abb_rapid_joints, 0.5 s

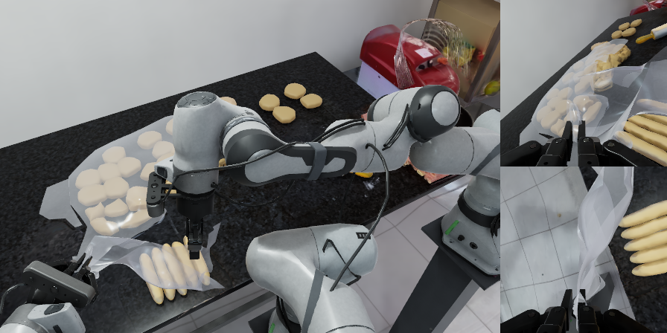R joints 75 78 -137 -5 151 82 6, 168 489 280, -20 21 -96, 90 -35 -27, 10. L joints -21 -79 92 -124 13 110 116, 265 702 273, 75 -55 -37, -66 -62 -42, 9. Camera -327 629 1057, 61 -34 -72, -49 -87 0
T_ROB_R: MoveAbsJ [74.9,77.6,-136.8,-5.1,151.4,81.9,5.9], vmax, fine, tool0;
T_ROB_R: g_MoveTo 9.9;
T_ROB_L: MoveAbsJ [-21.2,-79.4,91.7,-124.4,12.8,110.3,116.0], vmax, fine, tool0;
T_ROB_L: g_MoveTo 8.9;

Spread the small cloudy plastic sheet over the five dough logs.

T_ROB_R: MoveAbsJ [76.3,75.8,-93.2,-5.2,104.5,83.2,4.3], vmax, fine, tool0;
T_ROB_R: g_MoveTo 0.3;
T_ROB_L: MoveAbsJ [-21.0,-79.4,91.7,-124.4,12.8,110.3,116.0], vmax, fine, tool0;
T_ROB_L: g_MoveTo 0.0;
